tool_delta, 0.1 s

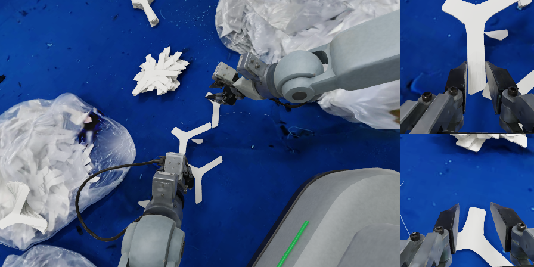R 27 710 284, -57 80 21, 34 0 94, 35. L -54 694 86, 8 80 59, 99 -1 -12, 19. Camera 758, 0 98 22, 100 0 0

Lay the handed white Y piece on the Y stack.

R506488485512499485501 L500500500500500500493
